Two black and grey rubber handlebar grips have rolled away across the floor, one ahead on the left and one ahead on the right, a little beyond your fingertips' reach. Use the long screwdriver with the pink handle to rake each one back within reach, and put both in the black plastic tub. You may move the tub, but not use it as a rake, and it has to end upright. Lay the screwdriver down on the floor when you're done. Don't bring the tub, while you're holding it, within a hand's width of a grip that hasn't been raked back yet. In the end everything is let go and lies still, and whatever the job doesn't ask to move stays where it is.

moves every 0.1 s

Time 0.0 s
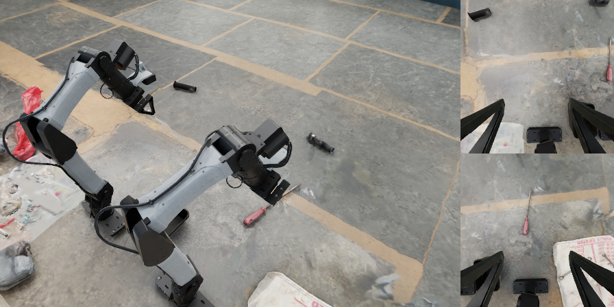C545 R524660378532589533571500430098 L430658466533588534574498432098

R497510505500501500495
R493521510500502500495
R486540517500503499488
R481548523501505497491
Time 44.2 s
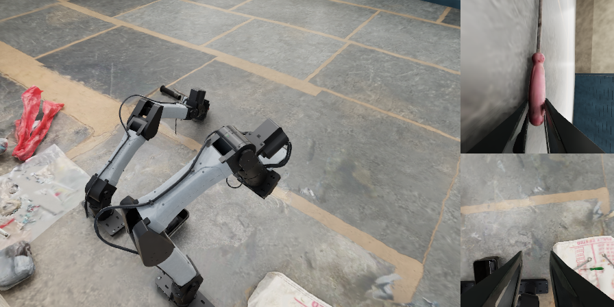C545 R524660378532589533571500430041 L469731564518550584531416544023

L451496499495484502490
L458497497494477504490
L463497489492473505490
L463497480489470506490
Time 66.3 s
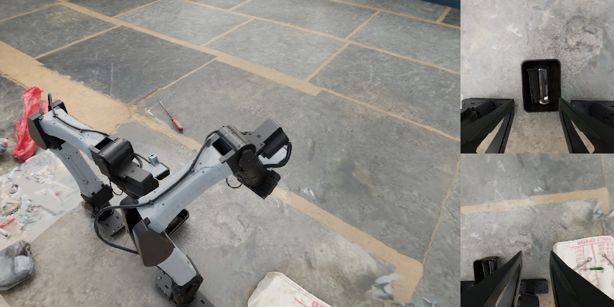C545 R524660378532589533571500430041 L443692394523594527576500435068

hold
hold
hold
hold
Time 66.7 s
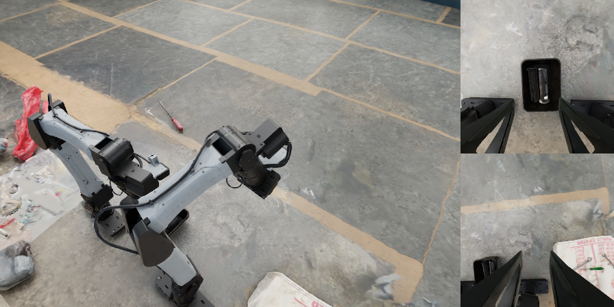C545 R524660378532589533571500430041 L443692394522594526576500435068

hold
hold
hold
hold
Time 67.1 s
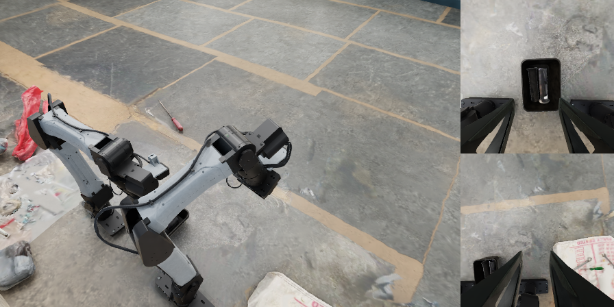C545 R524660378532589533571500430041 L443692394523594526576500435068

hold
hold
hold
hold
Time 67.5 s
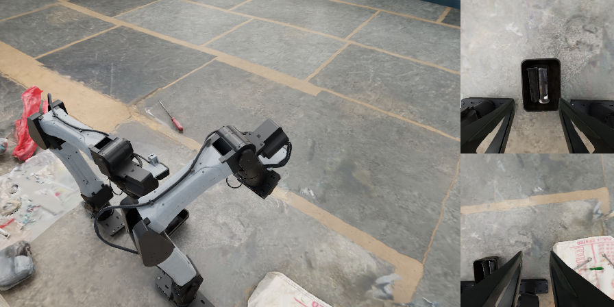C545 R524660378532589533571500430041 L443692394523594526576500435068

done
